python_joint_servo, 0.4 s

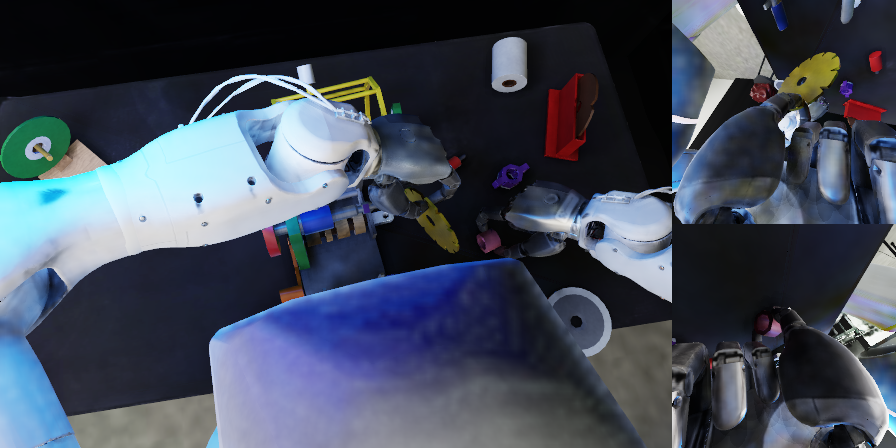R joints 61 -76 -8 98 -108 -12 18, 320 -259 19, -12 32 -94, -93 -36 0, 31, tips -48 -74 201, -46 -117 202, -26 -75 100, -5 -78 94, 13 -85 83. L joints 98 -26 -18 97 -87 9 11, 343 -115 206, -28 -29 -92, 56 -82 8, 2, tips -37 90 189, -38 99 190, -25 76 99, -4 78 94, 15 84 84. Camera 175 37 814, 25 -3 -97, -13 -99 0
right.servo_j([1.060, -1.331, -0.147, 1.705, -1.882, -0.205, 0.313])
right.gripper.move(0.031)
right.move_thumb(-0.048, -0.074, 0.201)
right.move_index(-0.046, -0.117, 0.202)
right.move_middle(-0.026, -0.075, 0.100)
right.move_ring(-0.005, -0.078, 0.094)
right.move_little(0.013, -0.085, 0.083)
left.servo_j([1.719, -0.450, -0.309, 1.689, -1.514, 0.152, 0.195])
left.gripper.move(0.002)
left.move_thumb(-0.037, 0.090, 0.189)
left.move_index(-0.038, 0.099, 0.190)
left.move_middle(-0.025, 0.076, 0.099)
left.move_ring(-0.004, 0.078, 0.094)
left.move_little(0.015, 0.084, 0.084)

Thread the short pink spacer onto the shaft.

right.gripper.move(0.000)
left.servo_j([1.860, -0.402, -0.498, 1.779, -2.094, 0.016, 0.176])
left.gripper.move(0.000)
left.move_thumb(-0.037, 0.090, 0.190)
